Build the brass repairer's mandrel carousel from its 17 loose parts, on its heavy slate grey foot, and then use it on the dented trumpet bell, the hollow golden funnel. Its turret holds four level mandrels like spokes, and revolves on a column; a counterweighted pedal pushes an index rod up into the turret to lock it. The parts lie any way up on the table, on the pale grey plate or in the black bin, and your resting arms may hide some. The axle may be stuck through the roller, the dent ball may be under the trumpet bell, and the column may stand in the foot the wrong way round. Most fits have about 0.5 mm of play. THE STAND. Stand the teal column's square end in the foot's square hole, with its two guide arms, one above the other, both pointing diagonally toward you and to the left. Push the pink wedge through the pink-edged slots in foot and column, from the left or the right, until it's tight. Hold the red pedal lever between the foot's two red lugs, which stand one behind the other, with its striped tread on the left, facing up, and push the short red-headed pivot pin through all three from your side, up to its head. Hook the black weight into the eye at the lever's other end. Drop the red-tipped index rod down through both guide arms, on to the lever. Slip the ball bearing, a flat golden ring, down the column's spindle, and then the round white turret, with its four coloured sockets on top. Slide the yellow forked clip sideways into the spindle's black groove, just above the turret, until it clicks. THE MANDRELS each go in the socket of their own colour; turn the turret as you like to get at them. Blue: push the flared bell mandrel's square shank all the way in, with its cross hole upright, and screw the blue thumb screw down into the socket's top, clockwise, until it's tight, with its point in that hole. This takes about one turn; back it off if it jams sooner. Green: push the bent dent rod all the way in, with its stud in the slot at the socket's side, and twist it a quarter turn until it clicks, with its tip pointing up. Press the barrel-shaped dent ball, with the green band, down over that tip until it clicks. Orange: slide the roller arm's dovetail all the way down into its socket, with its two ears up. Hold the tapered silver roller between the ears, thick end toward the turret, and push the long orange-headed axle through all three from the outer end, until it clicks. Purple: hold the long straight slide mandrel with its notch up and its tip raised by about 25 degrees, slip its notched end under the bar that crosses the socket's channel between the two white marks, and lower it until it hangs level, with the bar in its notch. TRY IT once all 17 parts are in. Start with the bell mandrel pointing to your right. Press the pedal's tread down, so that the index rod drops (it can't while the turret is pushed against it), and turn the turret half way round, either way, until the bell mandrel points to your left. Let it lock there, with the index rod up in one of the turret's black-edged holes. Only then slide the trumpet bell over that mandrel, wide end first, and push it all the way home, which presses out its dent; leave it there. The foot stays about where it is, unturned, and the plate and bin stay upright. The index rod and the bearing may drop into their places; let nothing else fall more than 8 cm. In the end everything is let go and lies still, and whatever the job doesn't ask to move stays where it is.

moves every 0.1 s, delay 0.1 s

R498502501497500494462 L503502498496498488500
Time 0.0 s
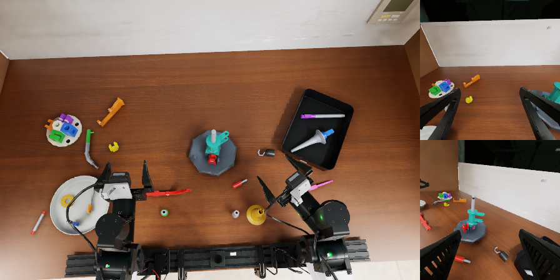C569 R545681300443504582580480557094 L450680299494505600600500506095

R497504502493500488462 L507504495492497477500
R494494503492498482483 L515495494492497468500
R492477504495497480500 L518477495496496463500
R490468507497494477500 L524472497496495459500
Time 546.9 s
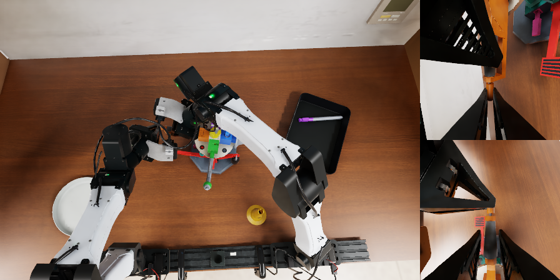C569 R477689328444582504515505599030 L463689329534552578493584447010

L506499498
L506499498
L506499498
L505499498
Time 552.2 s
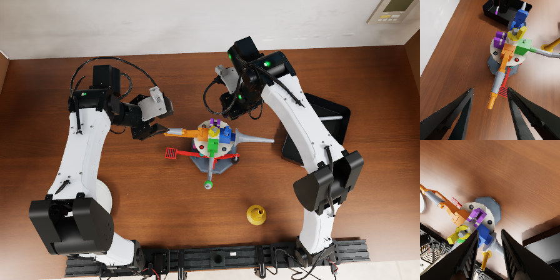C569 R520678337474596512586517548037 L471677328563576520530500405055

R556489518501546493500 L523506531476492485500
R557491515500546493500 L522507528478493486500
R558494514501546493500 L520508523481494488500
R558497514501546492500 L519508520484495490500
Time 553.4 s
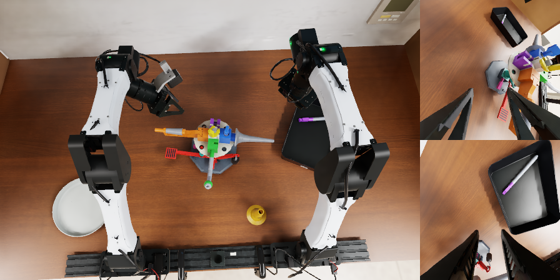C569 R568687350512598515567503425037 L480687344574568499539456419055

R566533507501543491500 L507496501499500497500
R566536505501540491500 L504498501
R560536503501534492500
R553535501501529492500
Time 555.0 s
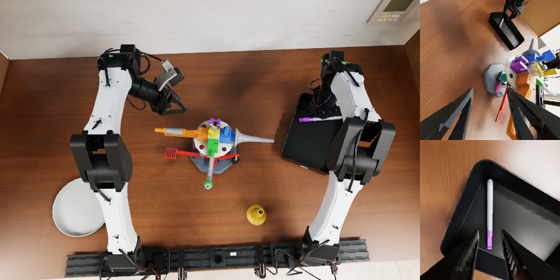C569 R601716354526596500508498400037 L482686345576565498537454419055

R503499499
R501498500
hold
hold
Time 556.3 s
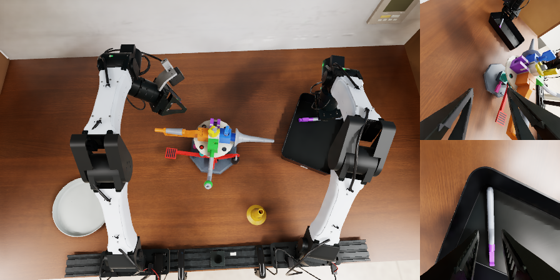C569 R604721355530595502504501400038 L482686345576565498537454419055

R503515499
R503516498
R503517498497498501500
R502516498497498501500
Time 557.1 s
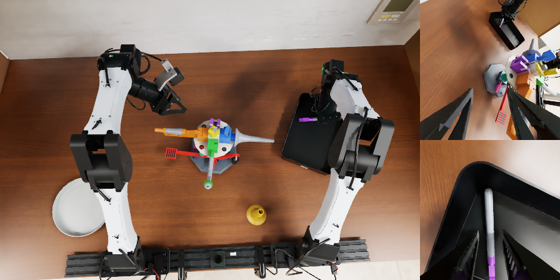C569 R606726354530595501503500400038 L482686345576565498537454419055

R499506499498498501500
R499506499498498501500
R499506499
R499504500
hold
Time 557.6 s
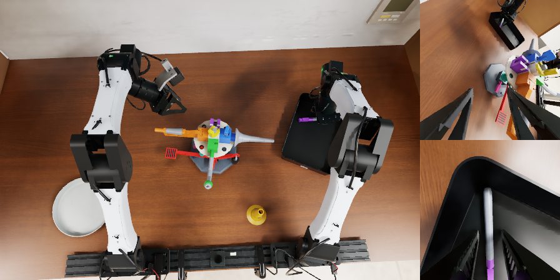C569 R606727354530596500504499400038 L482686345576565498537454419055

hold
hold
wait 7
R499499502500499500462
R500499501500500500462
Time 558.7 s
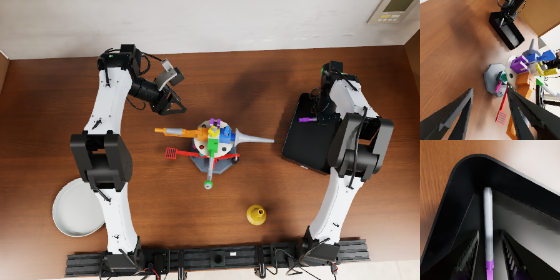C569 R606727354529596500505499400025 L482686345576565498537454419055

R500500500500500499487
R500500501500500499489
R500500500500500499490
R500500500500500499489
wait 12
R496484489496500500490
R491469479492501501490
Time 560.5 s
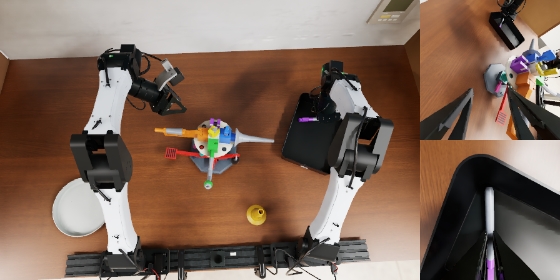C569 R606727354529596499505498400011 L482686345576565498537454419055

R491446489497500500490
R492425512509498498490
R480412531518490496490
R466408535521482495490
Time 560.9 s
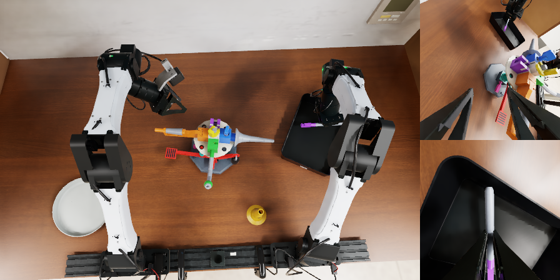C569 R604718347529595488506486401011 L482686345576565498537454419055

R446418535520473494490
R434431531517466493490
R428442527515463492490
R428446525515462491490
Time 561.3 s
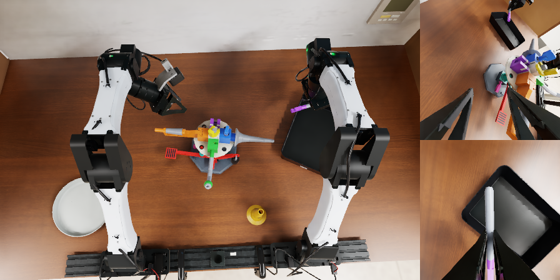C569 R588699357535593512532500405011 L482686345576565498537454419055

R429449519514463491490
R429452514512463490490
R427455510512464489490
R426456508513464489490
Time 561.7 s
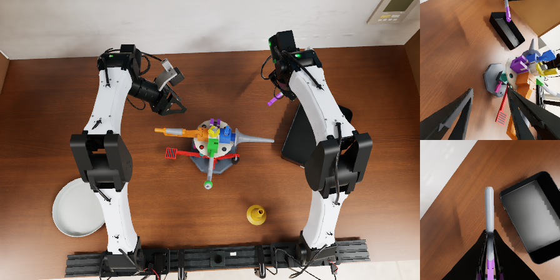C569 R564689365534587537566506426011 L482686345576565498537454419055

R425455505514465489490
R426454502514466489490
R426456498514469490490
R426458495514470490490
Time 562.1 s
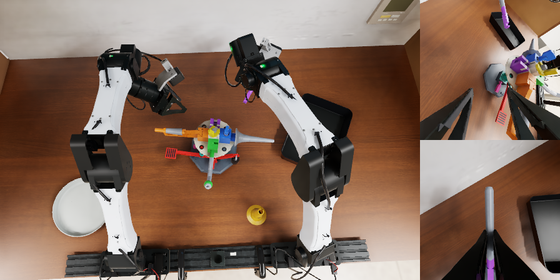C569 R538682369525577559589505455011 L482686345576565498537454419055

R430462489513474493490
R435467483512478495490
R456479477509485497490
R476490473505490498490
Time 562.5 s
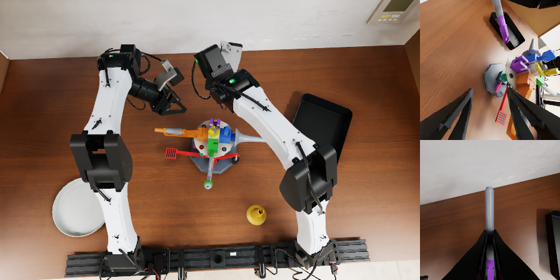C569 R515678367513568572598501481011 L482686345576565498537454419055

R493491475503495499490
R498485480504497501490
R497479484504498503490
R496479485504498504490
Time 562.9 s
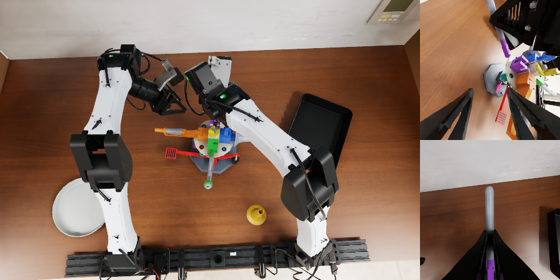C569 R512683361513569572599496486011 L482686345576565498537454419055

R495478489504498504490
R496478492504498504490
R495477494504498505490
R496477494504498505490
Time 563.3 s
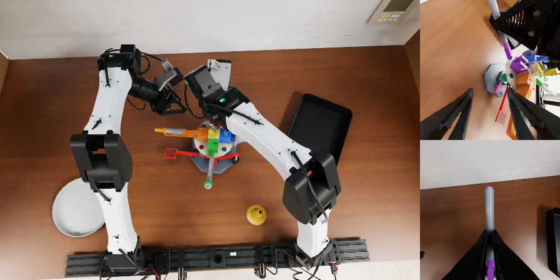C569 R512683359513569571599494487011 L482686345576565498537454419055

R495477494504498505490
R495476494504498505490
R495479496504498505490
R496487498502499504490
R498498498
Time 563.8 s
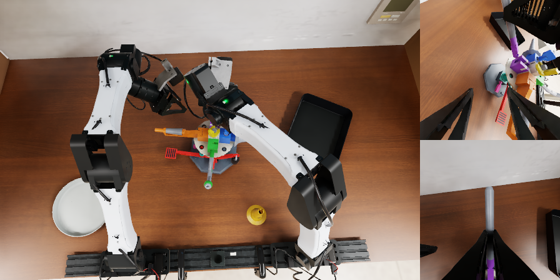C569 R511677358510566575599499488011 L482686345576565498537454419055

R498505499
R498505499
R499505499
R500504500
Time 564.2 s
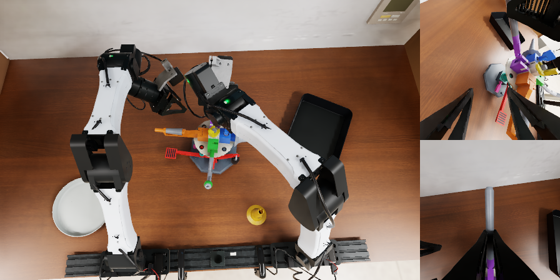C569 R511676358509566575599500488011 L482686345576565498537454419055

R500504500
R500503500
R500503500
R500503501
R500503501
R499503500499499499490
R499504500498499500490
R498504499
R498503498
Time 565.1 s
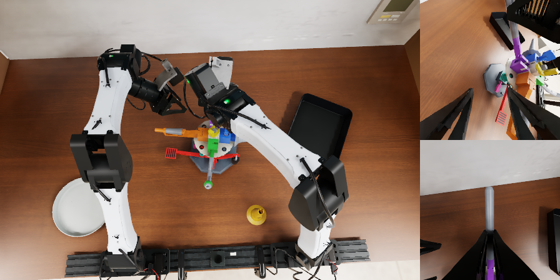C569 R511677357509567574599500488011 L482686345576565498537454419055

R498503498
R498504497
R499504497
R499503497
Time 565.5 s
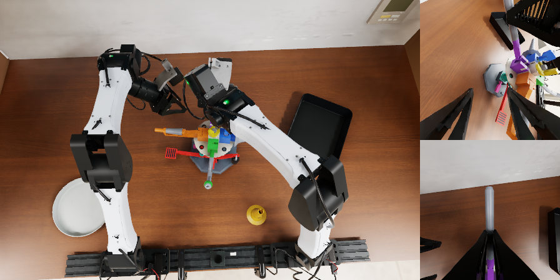C569 R510678356508568573599500489011 L482686345576565498537454419055

R500501497
R500501497
R500499497
R499496497
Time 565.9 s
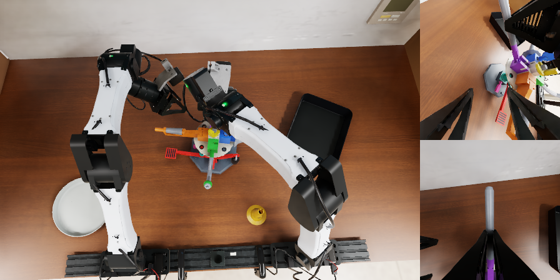C569 R510680355509569572599499489011 L482686345576565498537454419055

R500494498
R500492500503500502490
R501492500
R501491499
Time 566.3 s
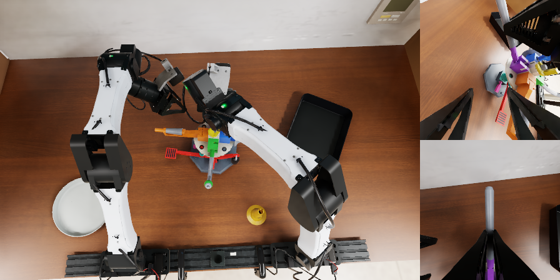C569 R510681355509569572599499489011 L482686345576565498537454419055

R501492499
R501492500
R501492500
R501493500
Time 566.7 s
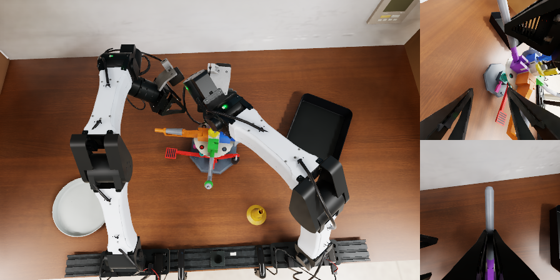C569 R510681354508568572599500489011 L482686345576565498537454419055

R501495500
R500497500
hold
hold
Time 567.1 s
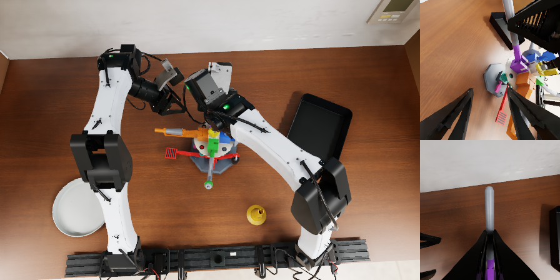C569 R510679354507568573599501489011 L482686345576565498537454419055

hold
R500501499
hold
R500502497
R500503496
R500503496
R500501497
R501500497
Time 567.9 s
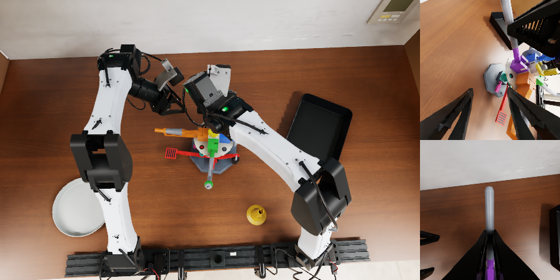C569 R510681353508568573600500490011 L482686345576565498537454419055

R501500496
R501500496
R501500496
R501501497
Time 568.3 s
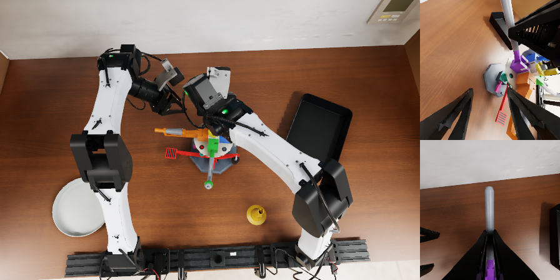C569 R510681352507568573600499491011 L482686345576565498537454419055

R501501497
R501501497
R501501496
R501500497
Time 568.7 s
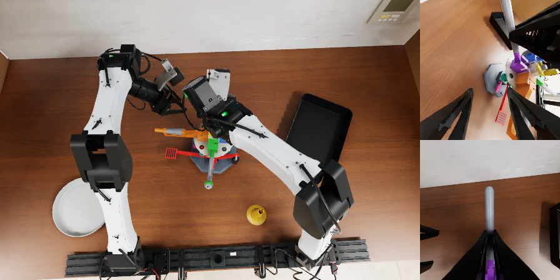C569 R510682351507568573600499491011 L482686345576565498537454419055

R501500497
hold
hold
hold
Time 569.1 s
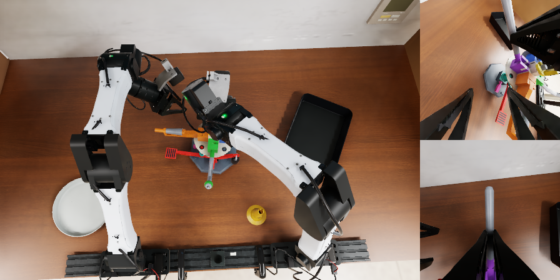C569 R509682350507568573600499490011 L482686345576565498537454419055

hold
hold
R501498500
R500498499
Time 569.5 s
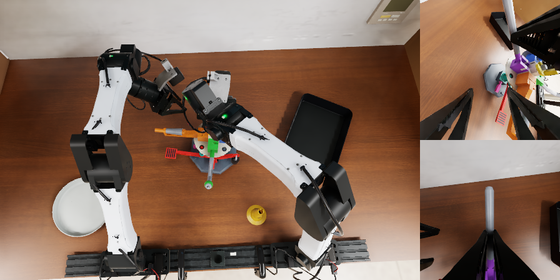C569 R510682350508568573599500490011 L482686345576565498537454419055

R500498499
R500498499
R500498499
hold
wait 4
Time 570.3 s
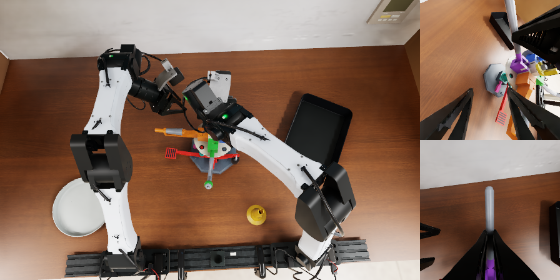C569 R510681350508567573599500489011 L482686345576565498537454419055

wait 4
R499500501
R498501500499500500490
R499501501497500500490
R500502502496500501490
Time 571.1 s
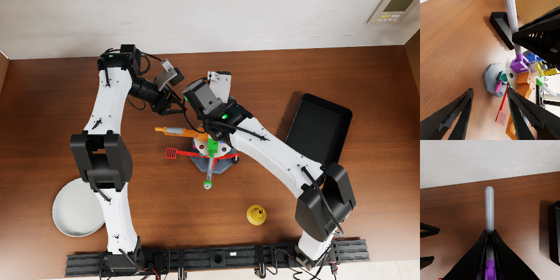C569 R510682349508568573599500489011 L482686345576565498537454419055

R499503504495500501490
R499505506494500501490
R498506506493499502490
R497507506492499502490
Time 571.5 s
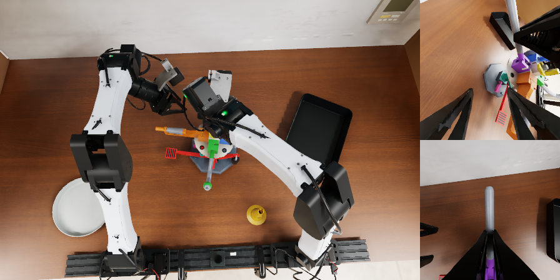C569 R511682349509571570599499488011 L482686345576565498537454419055

R496508506491498502490
R496508506491498503490
R496508505491498503490
R495508505491498503490
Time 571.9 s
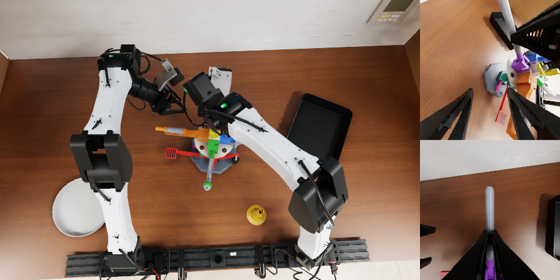C569 R511683349509576564599499488011 L482686345576565498537454419055

R495508505490498503490
R496509505490498503490
R495508505492498503490
R495507504493498503490
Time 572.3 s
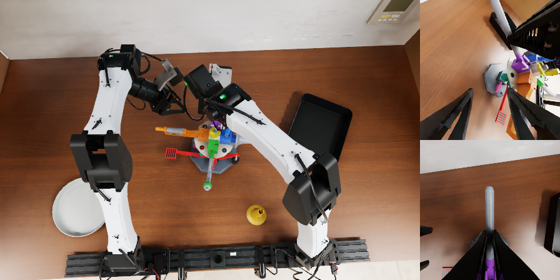C569 R511685350509582557599498488011 L482686345576565498537454419055

R495506503495498503490
R496505503496498503490
R496505503497498502490
R496504503497498502490
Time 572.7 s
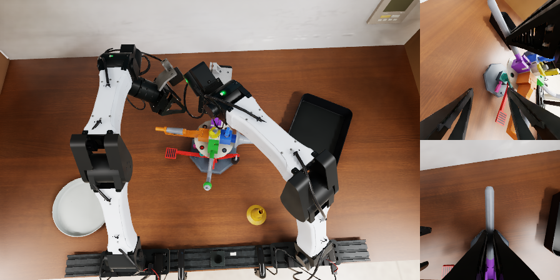C569 R511685350508583555599498488011 L482686345576565498537454419055

R496505503497498502490
R496504503498499502490
R496504502
R498503502
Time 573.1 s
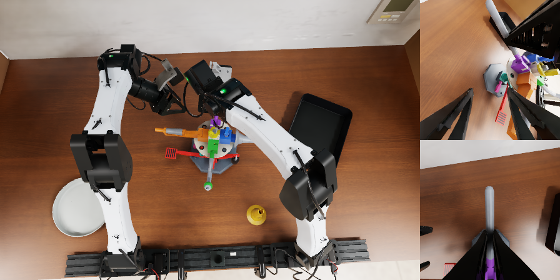C569 R510686350506584553599500489011 L482686345576565498537454419055

R499502501
R500502501
R500502501
R500502501
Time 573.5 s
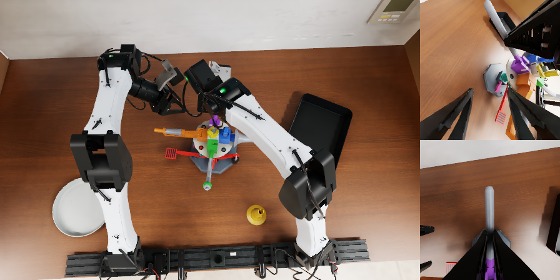C569 R509686350505585553599500489011 L482686345576565498537454419055

R501502501
R501502500
R501502500
R501502500
R501502500
R501502500
R500502500498501499490
R500502500497501499490
R500504501495501499490
R500505501494501501490
R500506502493501502490
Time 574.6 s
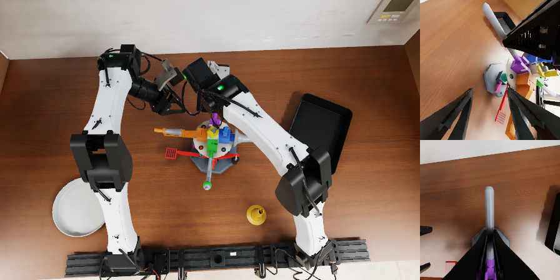C569 R509687350507587550599498490011 L482686345576565498537454419055

R500506501491501502490
R500507501491501502490
R500507501491501502490
R500507500491501502490
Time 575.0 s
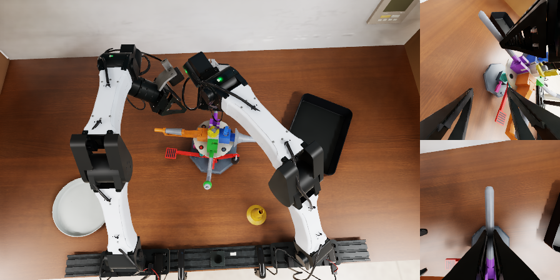C569 R510689351507591541599498489011 L482686345576565498537454419055

R499506500492501502490
R499505500493500502490
R499504499494500502490
R499503499496500502490
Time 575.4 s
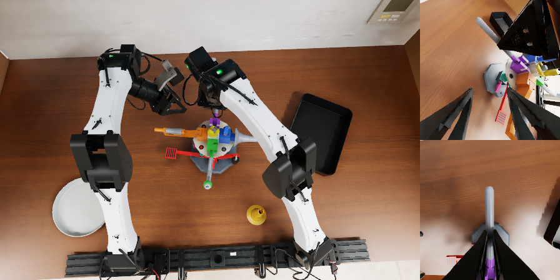C569 R510690351506594533599498489011 L482686345576565498537454419055

R499502499
hold
hold
hold
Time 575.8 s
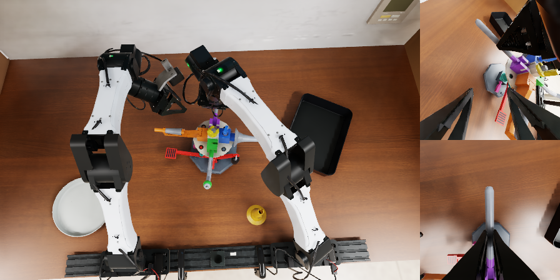C569 R510691351505595532599498489011 L482686345576565498537454419055

R500501499499500500522
R500500499499500500522
R501500499500500500516
R502502500
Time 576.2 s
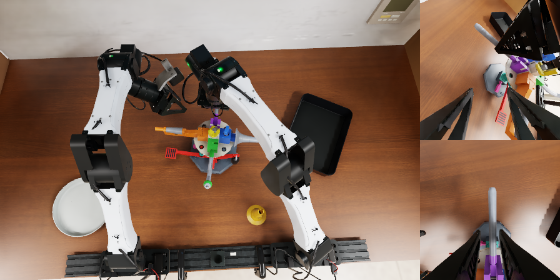C569 R509690351504595531599500489032 L482686345576565498537454419056

R503502499
R503502499
R503502499
R503500499
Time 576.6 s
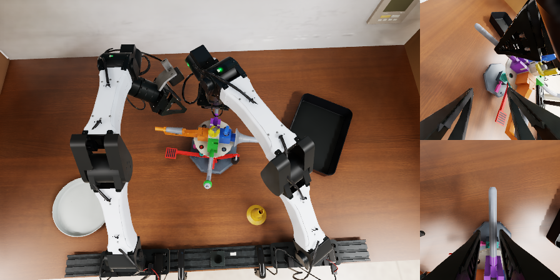C569 R509691350504595531599500489032 L482686345576565498537454419056

R502499500
R502497500
R501495501
R501496501
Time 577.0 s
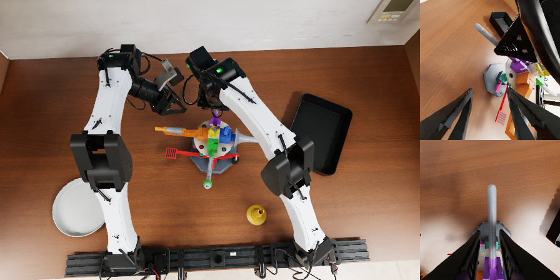C569 R509692350504595530599499489032 L482686345576565498537454419056

R501496501
R501496500
R501496500
R501496500
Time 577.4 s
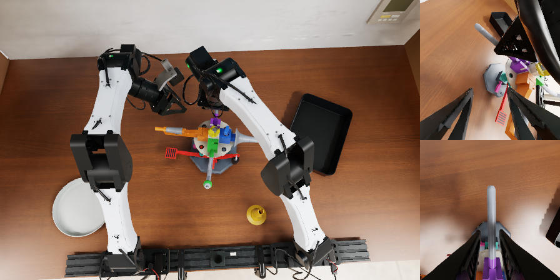C569 R509692350505595530599498489032 L482686345576565498537454419056

R500496500
R500496500
R500496500
R500498500
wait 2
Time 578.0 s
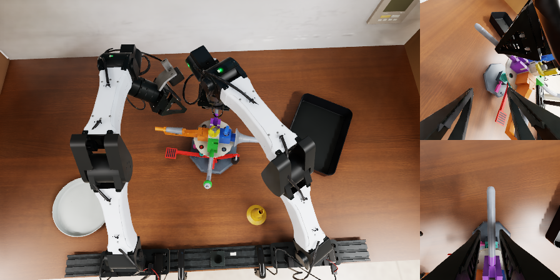C569 R509691350504595531599499489032 L482686345576565498537454419056

hold
R499497495 L483502494497500501460
R499493490 L466504488493500502460
R499489486499500499500 L448511497496498503465
